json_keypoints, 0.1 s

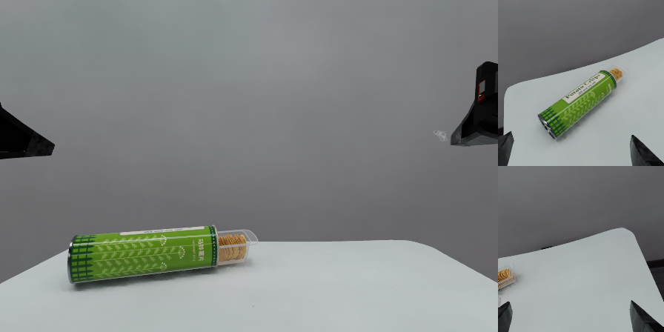R 254 -254 189, 95 9 -31, 0 -96 -28, 88. L 239 213 195, 88 -36 -31, -41 -91 -9, 88. Camera -23 -16 187, 100 2 -4, 2 -100 1
{"right": {"points": [140.6, -265.3, 226.3, 254.0, -202.4, 204.1, 254.4, -306.0, 174.3]}, "left": {"points": [133.5, 257.0, 232.2, 217.2, 164.3, 190.7, 261.0, 262.4, 199.9]}}

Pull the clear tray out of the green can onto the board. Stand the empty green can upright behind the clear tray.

{"right": {"points": [167.8, -236.1, 238.1, 284.3, -181.7, 210.1, 270.7, -280.6, 169.3]}, "left": {"points": [159.0, 253.5, 244.8, 229.6, 158.2, 188.0, 283.5, 250.4, 202.5]}}
